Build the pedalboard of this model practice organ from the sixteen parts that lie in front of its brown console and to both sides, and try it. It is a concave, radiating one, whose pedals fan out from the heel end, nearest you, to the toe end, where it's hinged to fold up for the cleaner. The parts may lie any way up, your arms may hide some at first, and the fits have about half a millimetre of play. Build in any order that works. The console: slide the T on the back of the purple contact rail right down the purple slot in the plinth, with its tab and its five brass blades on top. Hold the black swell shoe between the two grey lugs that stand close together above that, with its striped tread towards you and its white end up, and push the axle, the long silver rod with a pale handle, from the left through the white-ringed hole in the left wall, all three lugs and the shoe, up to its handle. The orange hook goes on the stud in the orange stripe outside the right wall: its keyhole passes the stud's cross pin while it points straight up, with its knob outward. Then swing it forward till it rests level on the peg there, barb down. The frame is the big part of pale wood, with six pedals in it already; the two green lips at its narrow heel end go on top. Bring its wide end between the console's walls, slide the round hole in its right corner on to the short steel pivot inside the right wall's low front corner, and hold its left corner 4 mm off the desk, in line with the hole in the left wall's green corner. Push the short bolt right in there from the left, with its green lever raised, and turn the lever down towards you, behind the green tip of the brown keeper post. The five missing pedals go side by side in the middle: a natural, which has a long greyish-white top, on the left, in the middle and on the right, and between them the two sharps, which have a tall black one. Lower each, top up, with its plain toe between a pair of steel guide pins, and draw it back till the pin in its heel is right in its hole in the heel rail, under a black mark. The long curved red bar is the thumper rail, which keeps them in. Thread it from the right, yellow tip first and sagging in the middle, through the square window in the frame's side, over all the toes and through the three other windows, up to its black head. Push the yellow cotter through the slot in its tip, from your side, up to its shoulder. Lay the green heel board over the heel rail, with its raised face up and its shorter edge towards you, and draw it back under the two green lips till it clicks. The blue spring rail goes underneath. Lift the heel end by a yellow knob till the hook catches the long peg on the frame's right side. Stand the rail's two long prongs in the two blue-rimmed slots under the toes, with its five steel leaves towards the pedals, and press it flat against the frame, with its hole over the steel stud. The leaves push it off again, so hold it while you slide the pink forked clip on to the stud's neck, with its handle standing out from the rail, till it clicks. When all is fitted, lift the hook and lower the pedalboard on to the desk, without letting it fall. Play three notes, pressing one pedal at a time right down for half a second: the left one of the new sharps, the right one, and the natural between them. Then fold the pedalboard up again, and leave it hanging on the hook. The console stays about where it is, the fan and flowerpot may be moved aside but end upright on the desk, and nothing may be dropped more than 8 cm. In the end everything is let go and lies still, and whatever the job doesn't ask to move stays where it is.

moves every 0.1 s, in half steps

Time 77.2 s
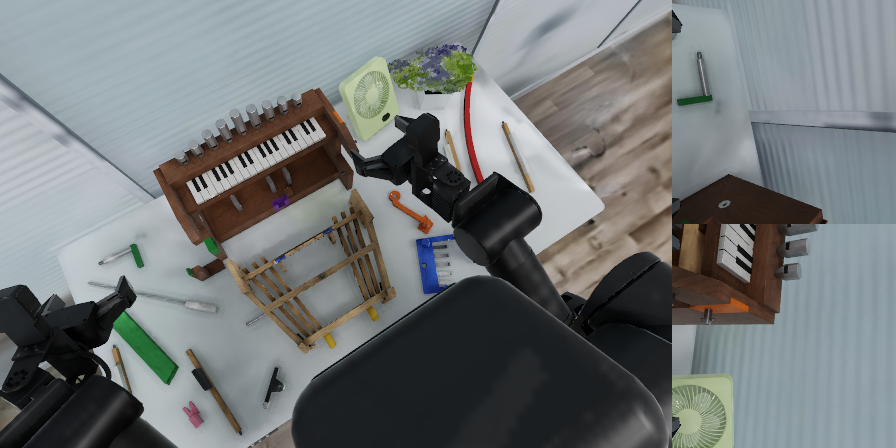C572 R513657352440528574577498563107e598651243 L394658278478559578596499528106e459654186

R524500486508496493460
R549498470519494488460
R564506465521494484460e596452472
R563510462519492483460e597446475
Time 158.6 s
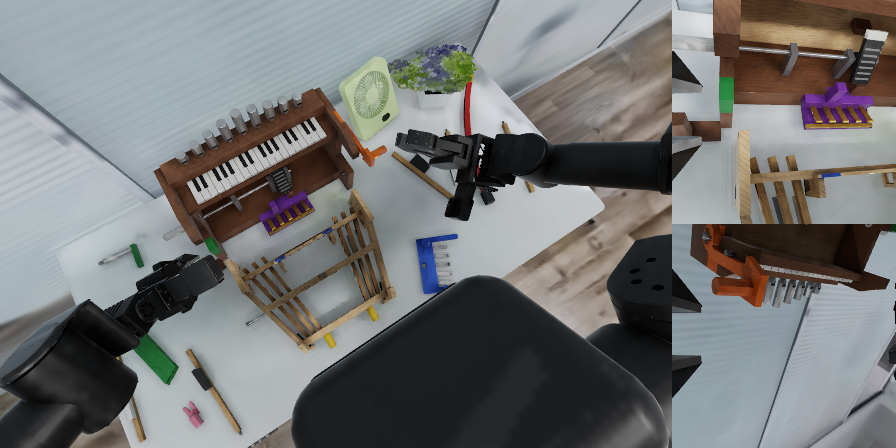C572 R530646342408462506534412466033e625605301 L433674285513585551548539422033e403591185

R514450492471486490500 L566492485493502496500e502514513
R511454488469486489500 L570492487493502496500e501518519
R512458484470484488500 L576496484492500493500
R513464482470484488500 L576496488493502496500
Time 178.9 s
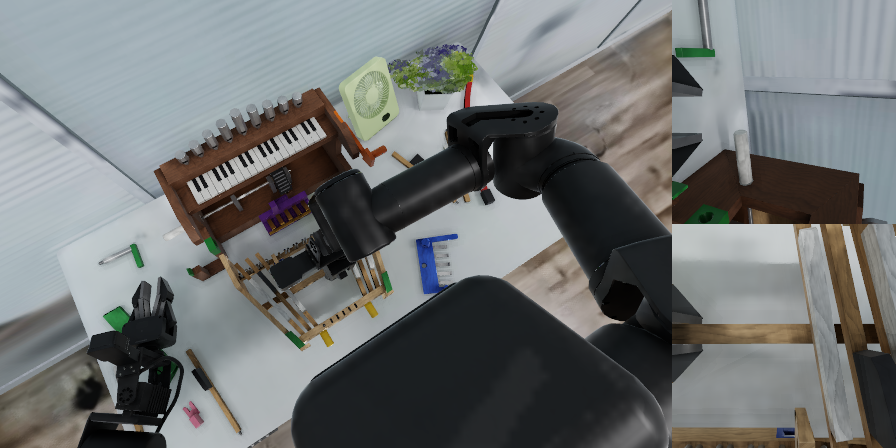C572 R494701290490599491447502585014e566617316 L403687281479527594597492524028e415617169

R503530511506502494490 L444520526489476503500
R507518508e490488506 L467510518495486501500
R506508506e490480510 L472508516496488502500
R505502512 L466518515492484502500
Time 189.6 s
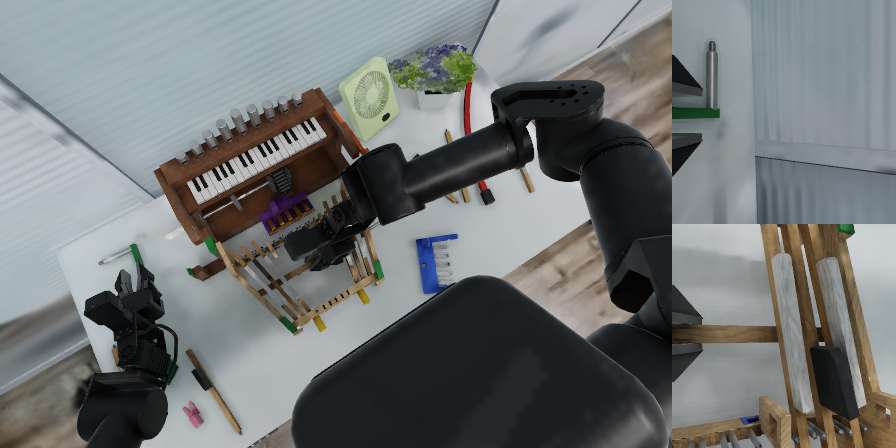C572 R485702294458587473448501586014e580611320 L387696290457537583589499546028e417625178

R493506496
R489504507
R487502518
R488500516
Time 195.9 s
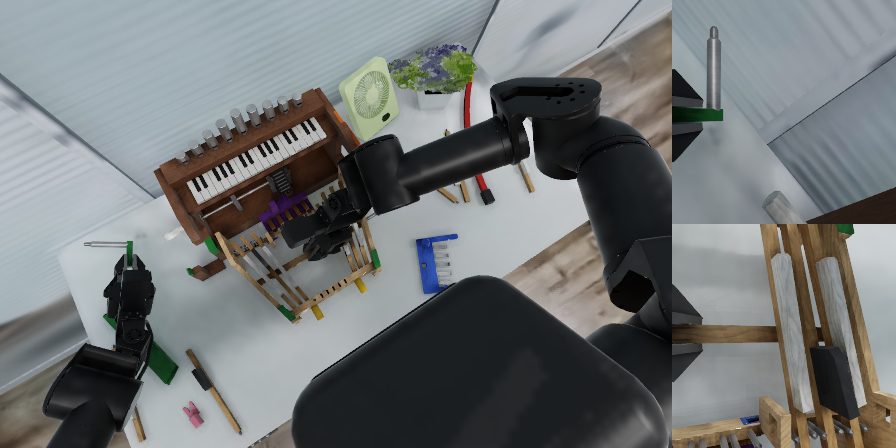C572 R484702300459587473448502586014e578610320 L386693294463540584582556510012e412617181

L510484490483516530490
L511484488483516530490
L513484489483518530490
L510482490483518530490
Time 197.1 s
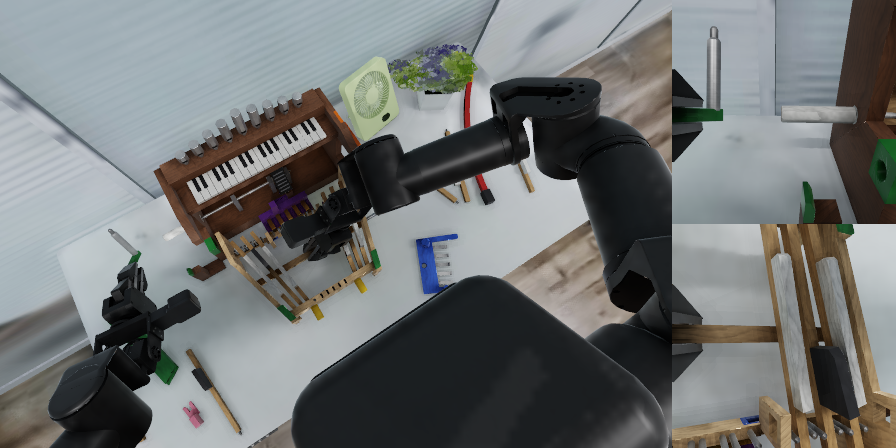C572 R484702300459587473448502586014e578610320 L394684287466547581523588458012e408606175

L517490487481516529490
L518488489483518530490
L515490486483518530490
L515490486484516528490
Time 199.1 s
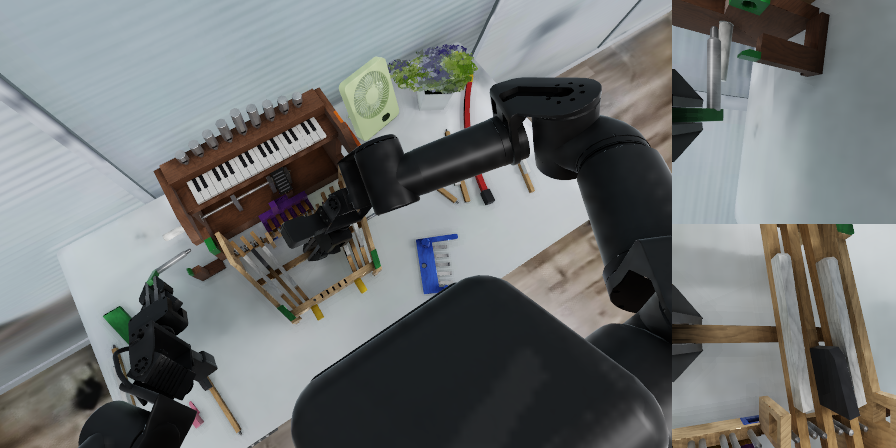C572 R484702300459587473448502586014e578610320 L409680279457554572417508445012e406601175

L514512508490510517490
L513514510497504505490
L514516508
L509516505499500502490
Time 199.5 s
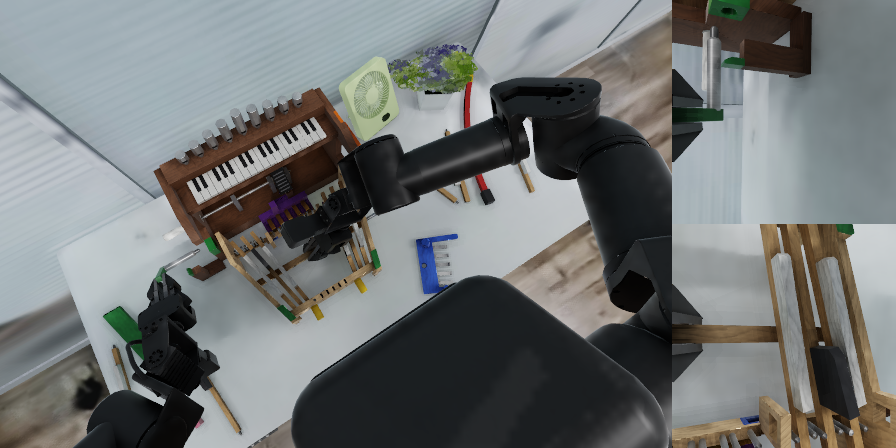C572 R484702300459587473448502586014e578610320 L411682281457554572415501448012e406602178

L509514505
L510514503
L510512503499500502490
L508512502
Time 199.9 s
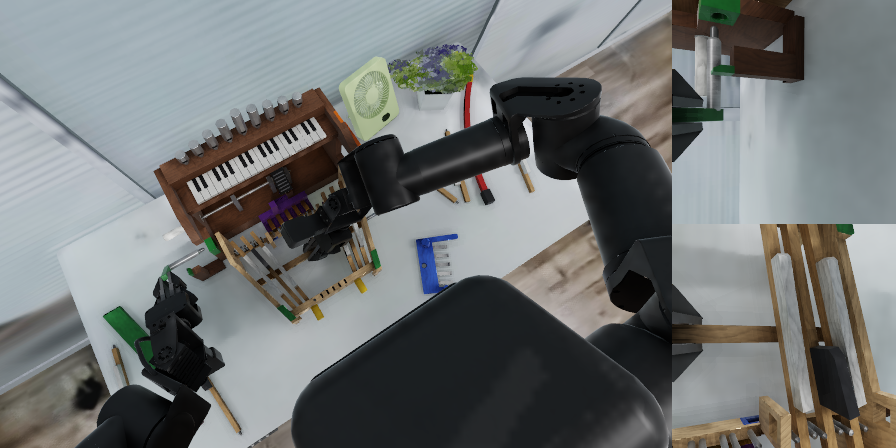C572 R484702300459587473448502586014e578610320 L413684283456554572415500448012e406604180

L506510501
L503506499
L501504498
hold
hold
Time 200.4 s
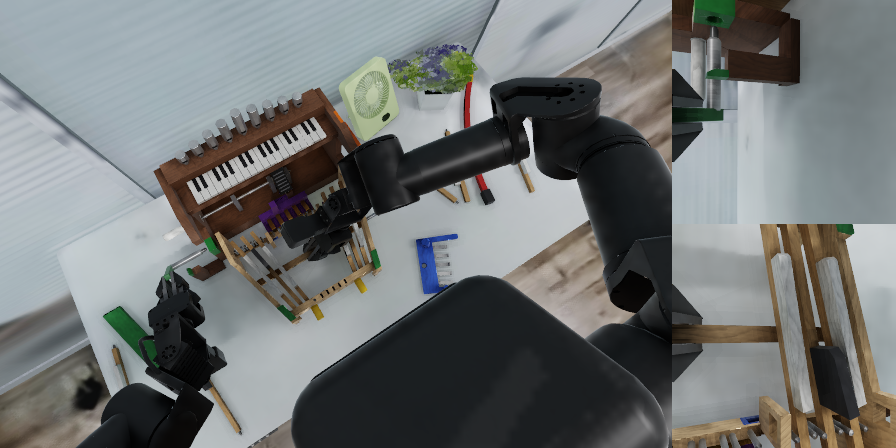C572 R484702300459587473448502586014e578610320 L413685283456554572415500448012e406605181

hold
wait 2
L509498505497502501490
R500498500 L516498509
L521496512
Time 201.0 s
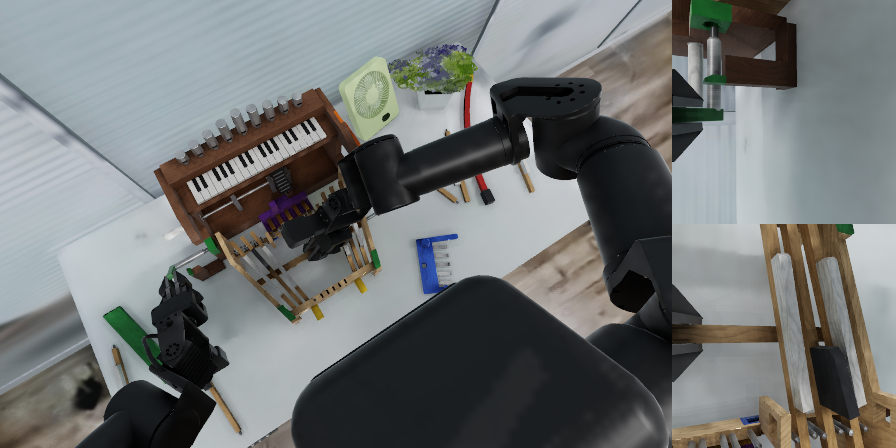C572 R484702300459587473448502586014e578610320 L415685283456554572414499448012e406605182

L517496510
L512498507
L510498506
L512498507
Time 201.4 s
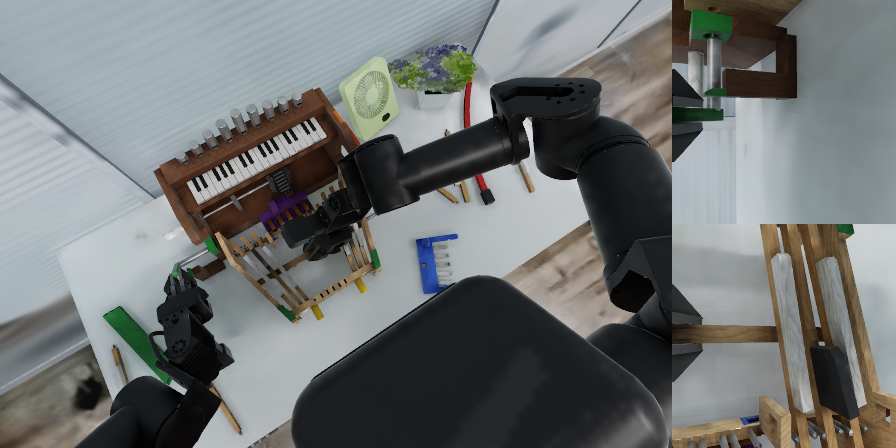C572 R484702300459587473448502586014e578610320 L417685284456554571414499448012e407606184

L513498510
L513498510
L509498505
L508500502
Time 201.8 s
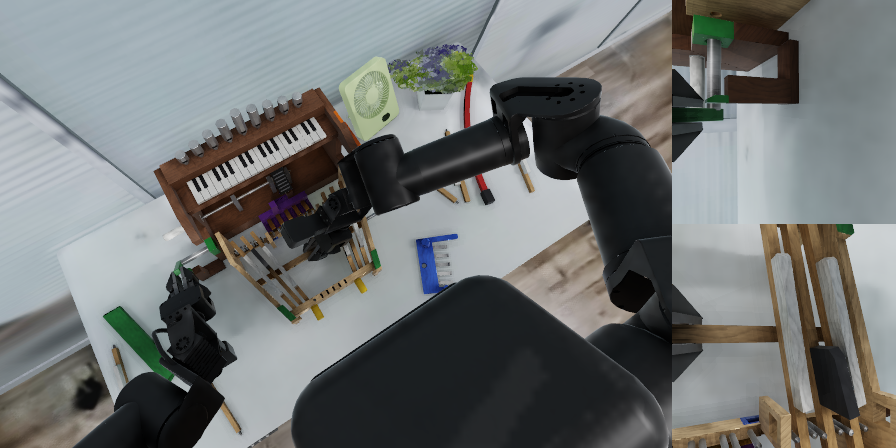C572 R484702300459587473448502586014e578610320 L418685285455554571415499448012e407607185

L508500502
L508500502
L507500504
L507500504
L508500502
L508500502
L507500504
L507500504
L508500502
L508500502
L507500504
L507500499
L506500497
L505502499
L503506499
L501504503
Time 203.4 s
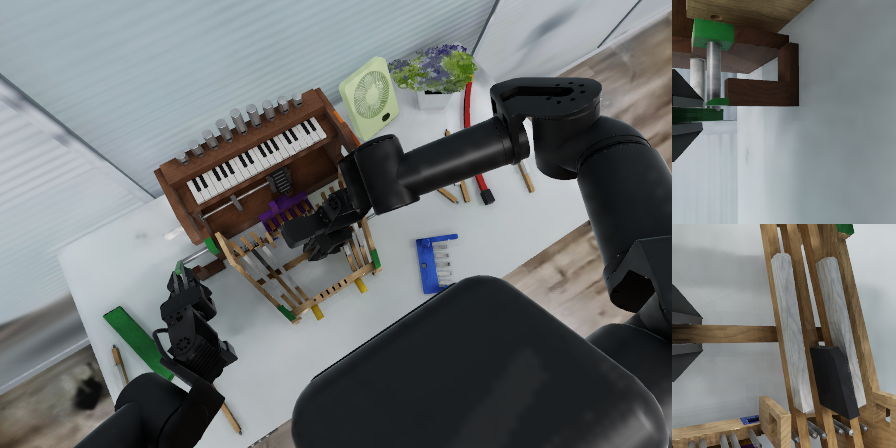C572 R484702300459587473448502586014e578610320 L419685286456554572414499448012e407607185

L500502504
L498498503
L496496502
L499494497
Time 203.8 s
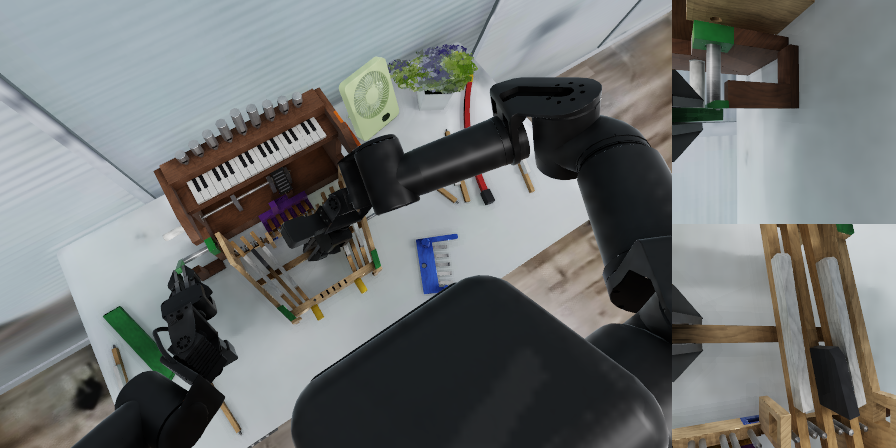C572 R484702300459587473448502586014e578610320 L419685286457554572414499449012e407607185

L500494496
L501498494
L499502493
L499502497
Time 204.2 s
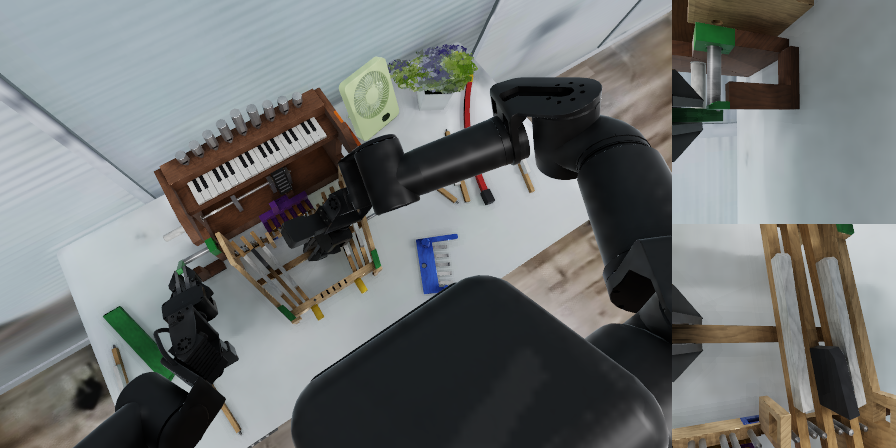C572 R484702300459587473448502586014e578610320 L419684285457554572414499449012e407607185

L496502502
L496502502
hold
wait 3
R501498498499498502490 L500500500
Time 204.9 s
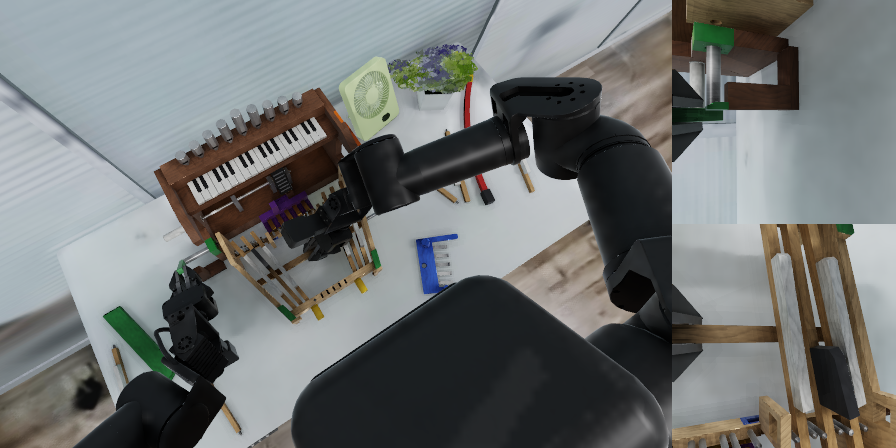C572 R484702300459587473448502586014e578610320 L420685286457554572414499449012e407607185

R503498499 L503500502
hold
hold
hold
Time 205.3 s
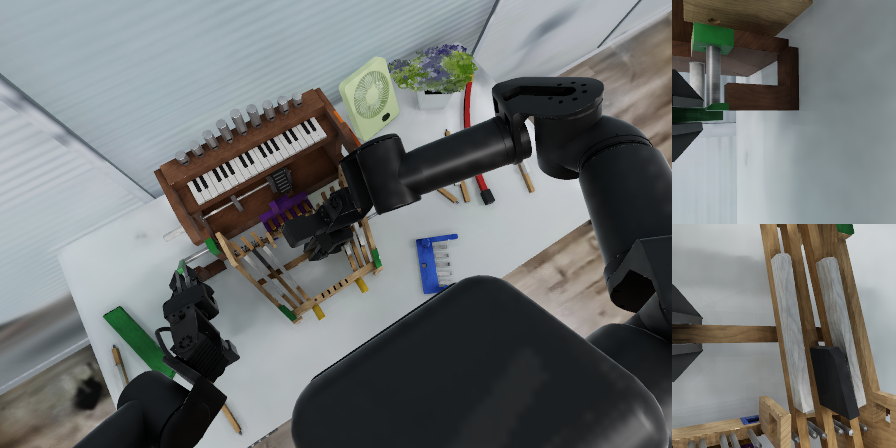C572 R484702300458587473448502585014e579610320 L420685286456554572414499448012e407607185

hold
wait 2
L505500503
L509500505
L509500505
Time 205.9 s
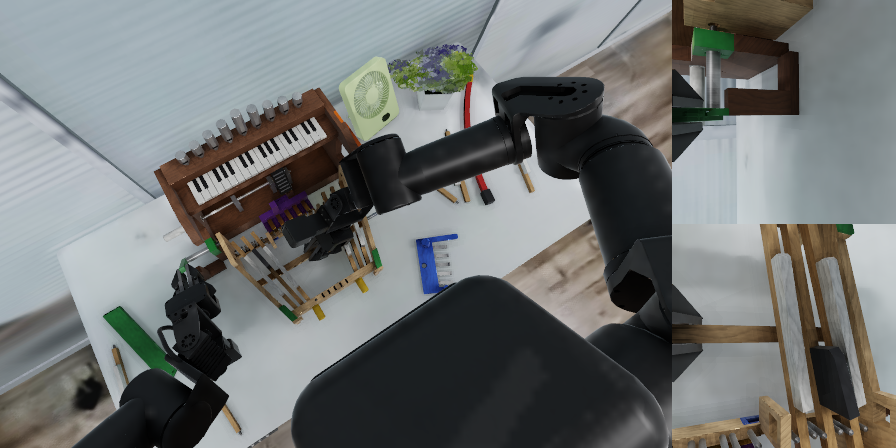C572 R484702299458587473448502585014e579610320 L421685287457554572414499449012e407608186

L509500505
L509500505
L507500504
hold
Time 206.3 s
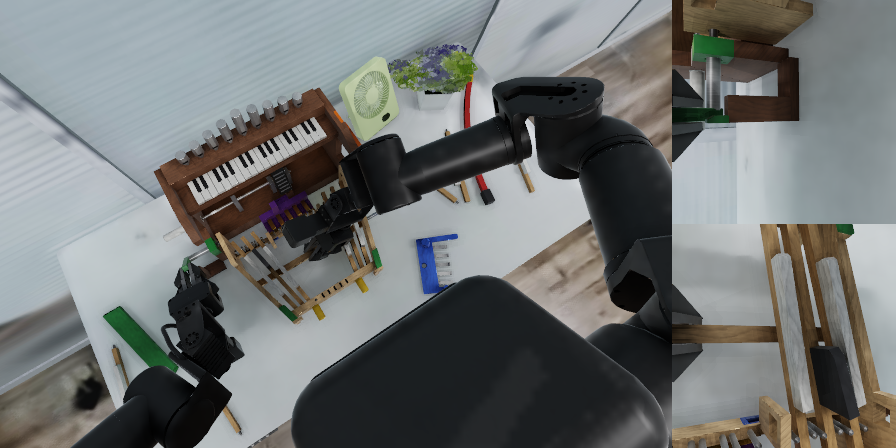C572 R484702299458587473448502585014e579610320 L422685287456554572414499448012e407608187

hold
hold
hold
hold
L505500503499500497506
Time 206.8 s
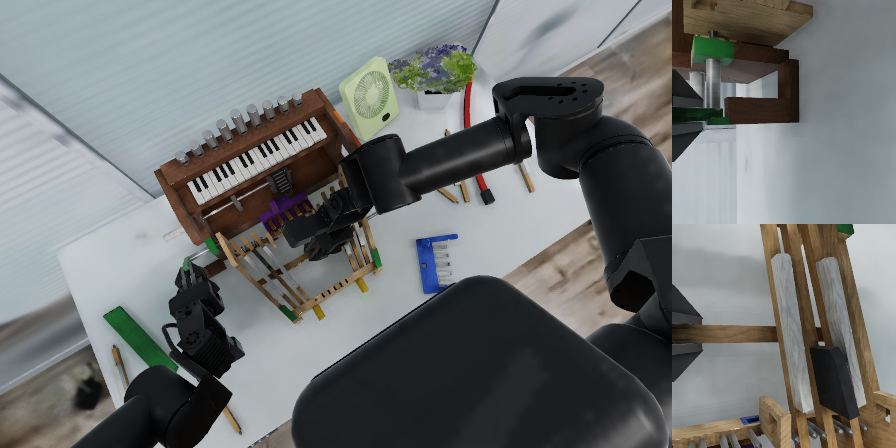C572 R484702299458587473448502585014e579610320 L422685287456555572414499448012e407609188

L510500506
L514510496507500504500
L515522486514502508500
L510524483507500504500
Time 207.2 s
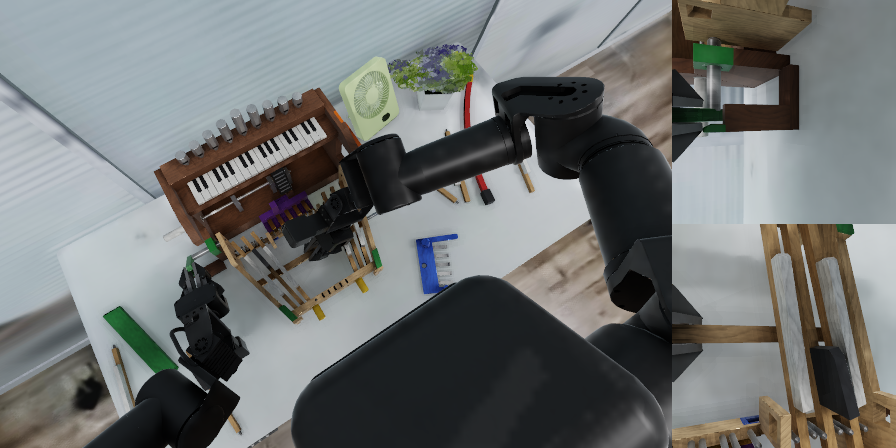C572 R484702299458587473448502585014e579610320 L424686287455548575414500449012e409612188

L508528482502500504500
L508526486506500506500
L509532484505500503500
L508532486
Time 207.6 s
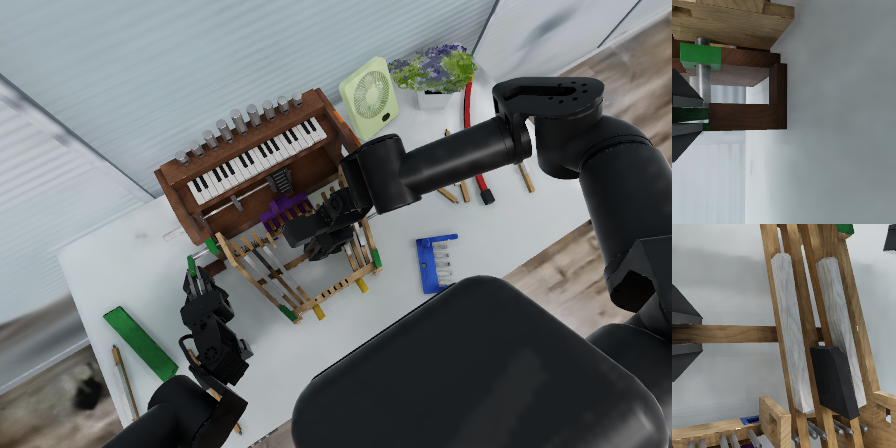C572 R484702299458587472448502585014e579610320 L425689286453543577414500448012e410616188

L507526488502500504500
L504520493506500506500
L502522492504500505500
L501524494504500505500
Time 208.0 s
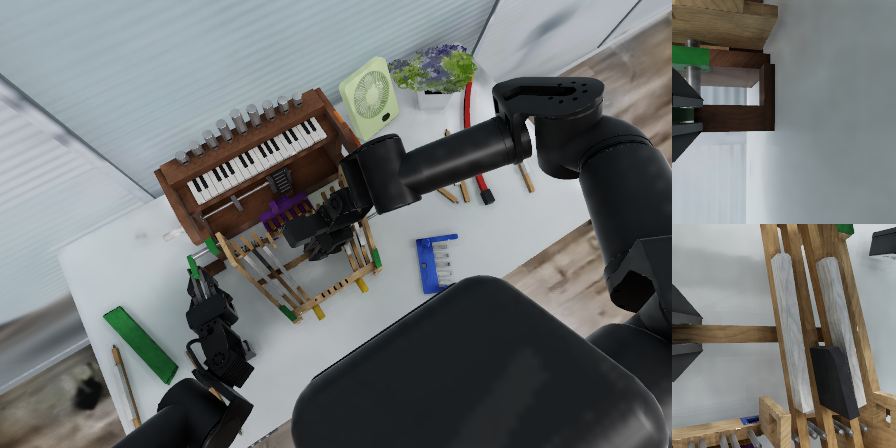C572 R484702300458587473448502585014e579610320 L425692285452537580414500448012e412619189

L501522494504500505500
L501516494
L501508494
L500500500500500500500
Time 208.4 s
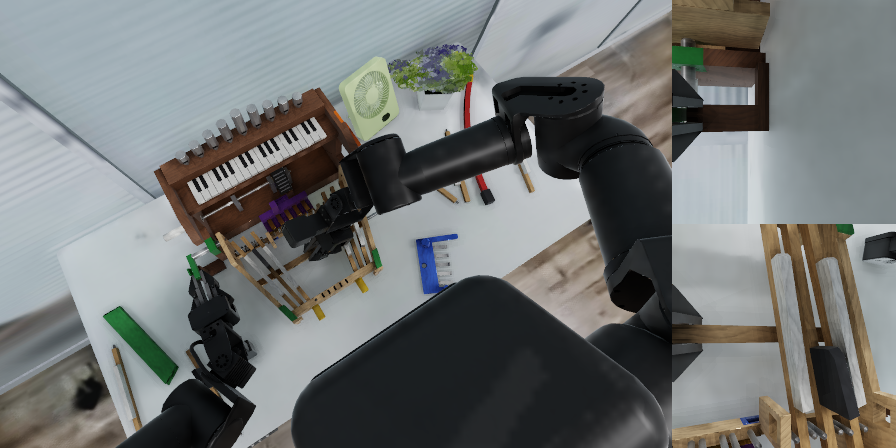C572 R484702300458587473448502585014e579610320 L425693285452535580414500448012e413621190

L500500500
L500492500
L500492500
L500494500
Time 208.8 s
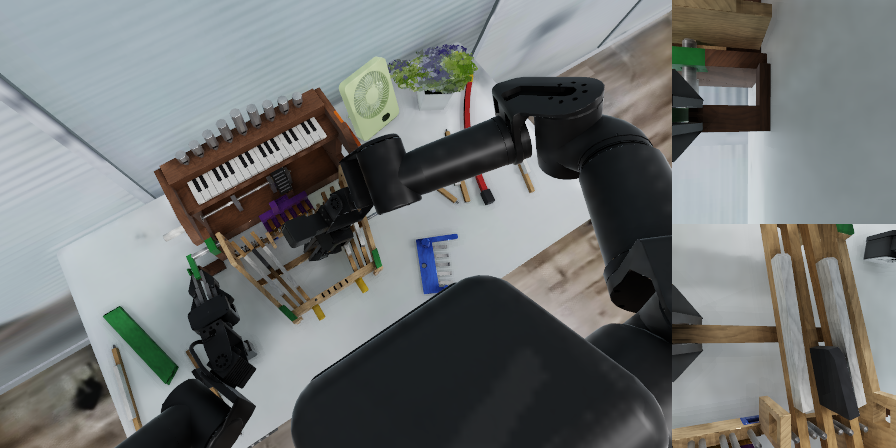C572 R484702300458587473448502585014e579610320 L425692285452535580414500448012e413620190

L500496500
hold
hold
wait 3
L501502498497500498500
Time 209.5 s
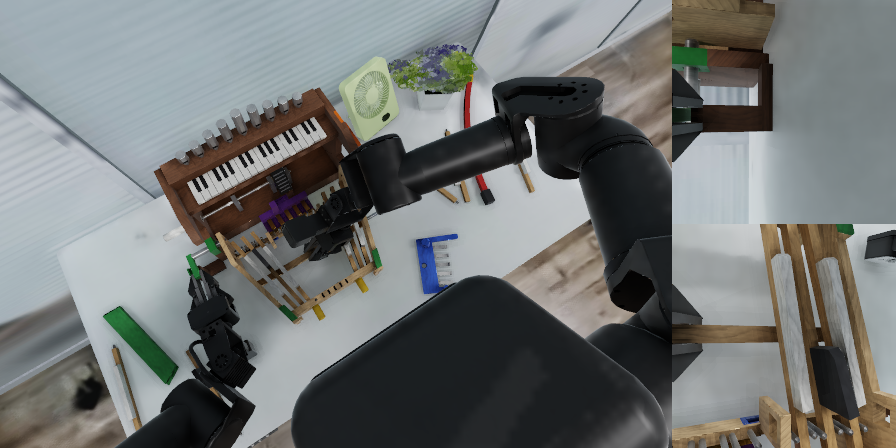C572 R484702300458587473448502585014e579610320 L425692285452535580414500448012e413620189

L502506497491500495500
L502510497490500494500
L500512496490500494500
L502516497488502493500
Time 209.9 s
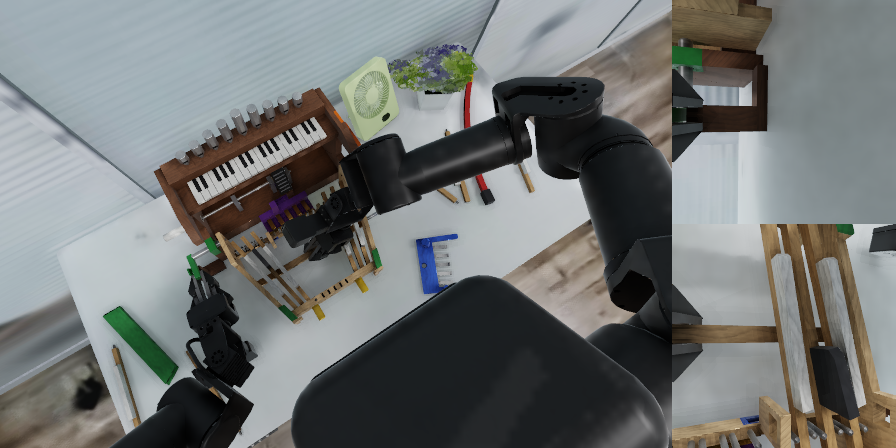C572 R484702300458587473448502585014e579610320 L425693285453541578415501448012e412618189

L502518497487502495500
L499512497492500498500
L501506498
L501506498
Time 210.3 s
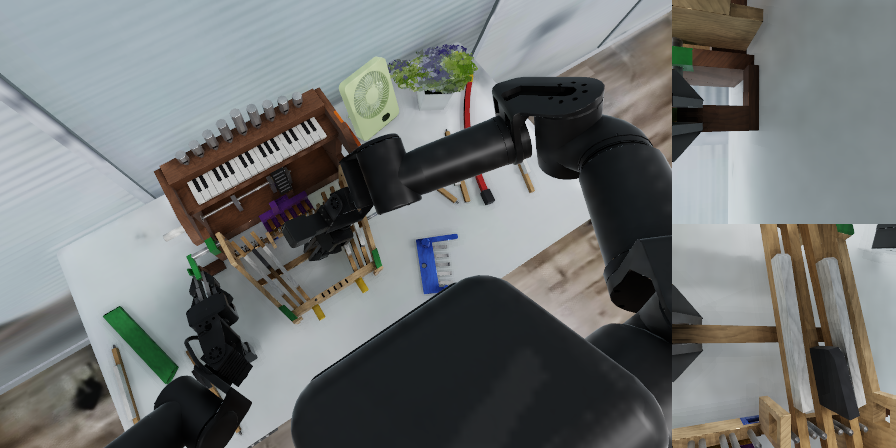C572 R484702300458587473448502585014e579610320 L426694285454546576414500448012e411617189

L501506498
L501506498
L501506498
L501506498
L501504498
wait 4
R500500500500498500514 L499502497500500500514
R500500500502498501514 L499502497500500500505
R500500500502500501511 L500500500
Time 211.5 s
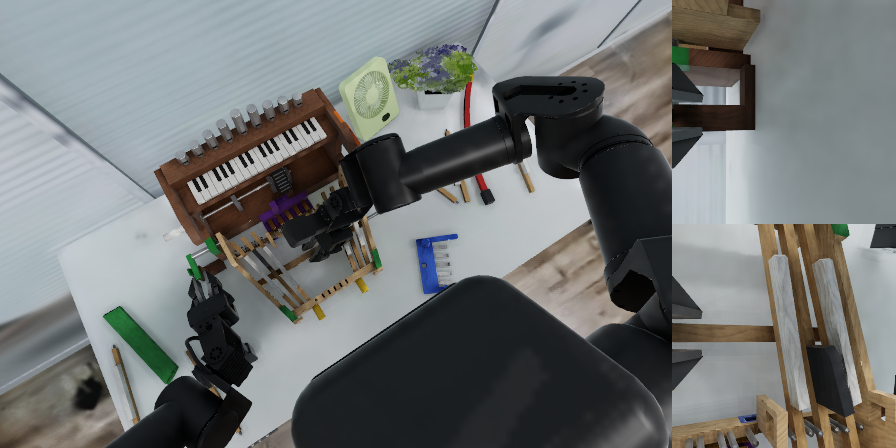C572 R484702300458586473447501585025e579609320 L426695284454547576414500448019e411617189

hold
R503504499
R503504499
R503502499
R503502499
R503504499
R503504499
R503504499
R503504499
R503504499
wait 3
R505470503 L507490488
R509440505 L514480476
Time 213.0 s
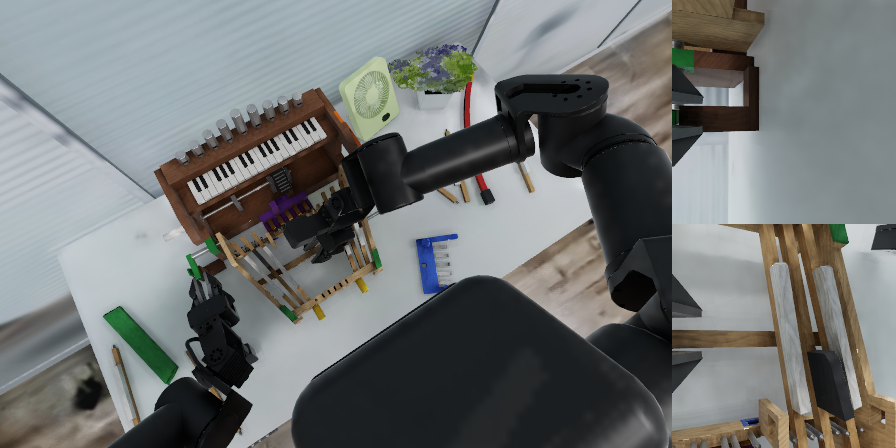C572 R485699299459587473447502585026e580608321 L427693283454546576414500448017e411617188

R501440507 L512484475
R501440507 L512486475
R506432506 L516482472
R501440510 L514486476
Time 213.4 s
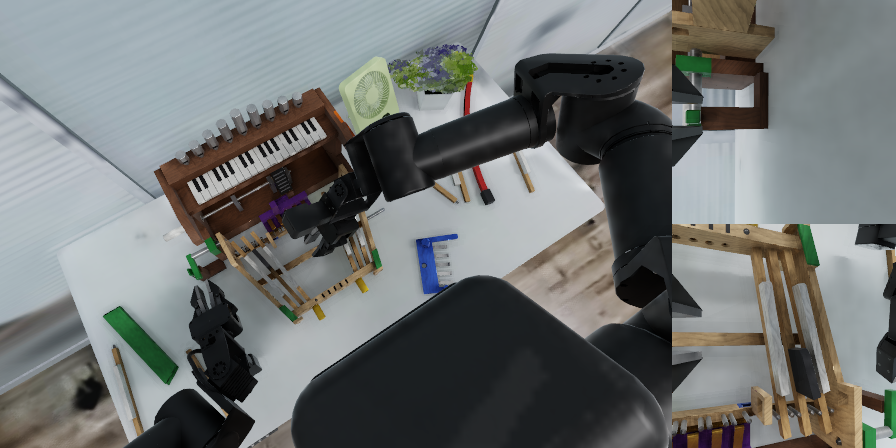C572 R486687300458587473447501585026e584602322 L429690279454546576414500448017e410615185

R501440510 L513486473
R508432507 L515482469
R502440508e518484501 L515486474
R516448516502494501500e528482500 L507494488
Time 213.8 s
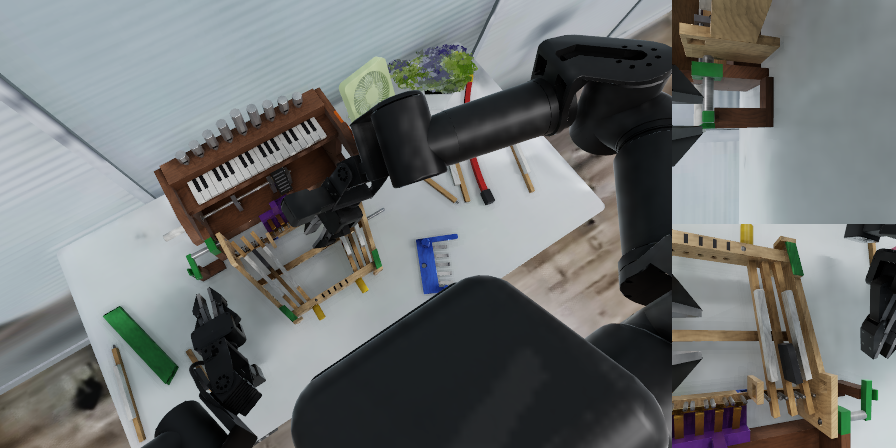C572 R488675302459587472446501584026e587597323 L432686274454546576414500448017e410613182

R535448520503490499500 L500500496
R527460522504494500500
R533472523504492500500
R550478526505486499500
